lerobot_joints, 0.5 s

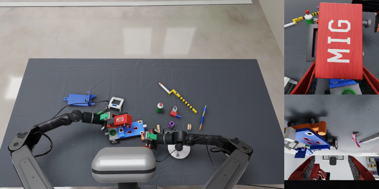R joints 10 128 -47 -37 -33 5, 322 -71 110, 15 79 -59, -99 17 -2, 71. L joints -19 137 -77 -35 32 66, 423 86 145, 0 -88 -47, -100 0 0, 52. Camera 65 -30 1208, 45 -3 -89, -3 -100 2
{"right_j1.pos": 10.2, "right_j2.pos": 128.1, "right_j3.pos": -47.3, "right_j4.pos": -36.8, "right_j5.pos": -32.7, "right_j6.pos": 5.3, "right_grip.pos": 72, "left_j1.pos": -19.2, "left_j2.pos": 137.0, "left_j3.pos": -77.1, "left_j4.pos": -35.1, "left_j5.pos": 31.8, "left_j6.pos": 65.7, "left_grip.pos": 53}

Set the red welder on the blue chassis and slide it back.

{"right_j1.pos": 12.4, "right_j2.pos": 128.7, "right_j3.pos": -52.0, "right_j4.pos": -14.0, "right_j5.pos": -28.9, "right_j6.pos": -20.8, "right_grip.pos": 79, "left_j1.pos": -16.0, "left_j2.pos": 136.0, "left_j3.pos": -78.1, "left_j4.pos": -51.8, "left_j5.pos": 35.7, "left_j6.pos": 87.2, "left_grip.pos": 12}
